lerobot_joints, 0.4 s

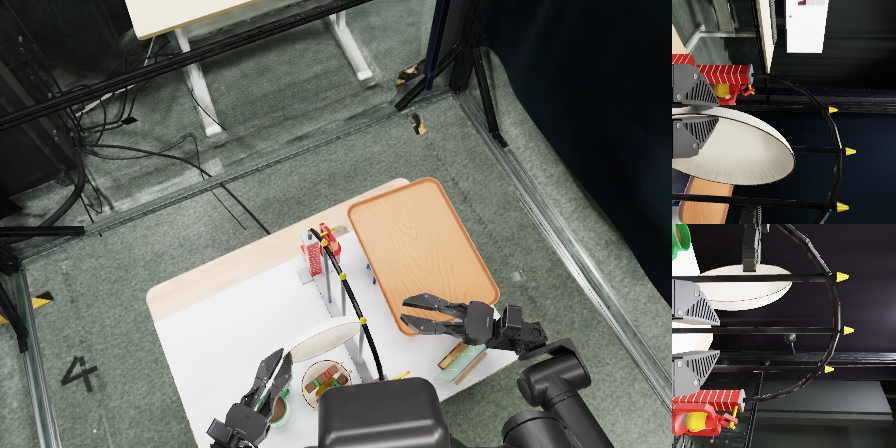R joints 26 -37 0 -109 -36 -15 61, 339 -125 242, 31 95 0, 95 -31 0, 25. L joints 57 20 3 -127 14 -25 -22, 272 142 239, 84 -54 -2, -54 -84 2, 10. Camera 17 39 1359, 44 -3 -90, -11 -99 -2
{"right_j1.pos": 25.6, "right_j2.pos": -37.2, "right_j3.pos": -0.2, "right_j4.pos": -108.6, "right_j5.pos": -35.5, "right_j6.pos": -14.6, "right_j7.pos": 61.0, "right_grip.pos": 23, "left_j1.pos": 57.0, "left_j2.pos": 20.5, "left_j3.pos": 3.4, "left_j4.pos": -127.2, "left_j5.pos": 13.7, "left_j6.pos": -24.6, "left_j7.pos": -22.2, "left_grip.pos": 9}

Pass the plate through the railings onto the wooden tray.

{"right_j1.pos": 25.6, "right_j2.pos": -37.2, "right_j3.pos": -0.2, "right_j4.pos": -108.6, "right_j5.pos": -35.5, "right_j6.pos": -14.6, "right_j7.pos": 61.0, "right_grip.pos": 22, "left_j1.pos": 50.9, "left_j2.pos": 19.7, "left_j3.pos": -6.0, "left_j4.pos": -129.0, "left_j5.pos": 6.5, "left_j6.pos": -18.4, "left_j7.pos": -15.2, "left_grip.pos": 0}
